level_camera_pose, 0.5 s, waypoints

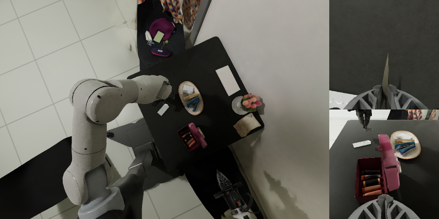R 283 735 -278, -37 50 78, 91 0 43, 0. L -18 875 137, 0 100 0, 50 0 87, 6. Camera 940, 1 100 7, 100 -1 0
R571684180463550578591500543000 L495719284500600500550500587006

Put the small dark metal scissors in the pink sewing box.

R571684181463550578591500543000 L496714284500600500550500586000
